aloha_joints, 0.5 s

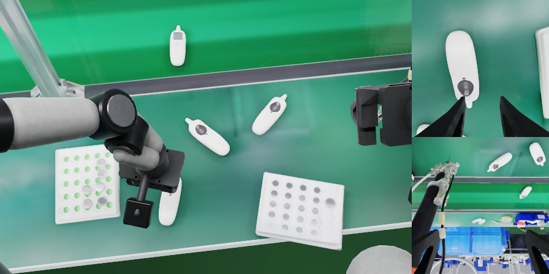R joints 47 76 108 -142 21 -68 -91, 278 -245 362, 56 2 -83, -2 100 0, 89. L joints -71 34 -99 -96 -54 -33 -42, 321 82 67, 1 1 -100, 29 96 1, 36. Camera 11 20 860, 45 -4 -89, -10 -100 0
[-1.247, 0.587, -1.726, -1.672, -0.942, -0.582, -0.735, 0.40, 0.817, 1.335, 1.892, -2.475, 0.367, -1.192, -1.583, 0.99]

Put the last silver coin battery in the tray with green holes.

[-1.202, 0.425, -1.695, -1.691, -0.839, -0.471, -0.895, 0.41, 0.817, 1.335, 1.892, -2.475, 0.367, -1.192, -1.583, 0.99]
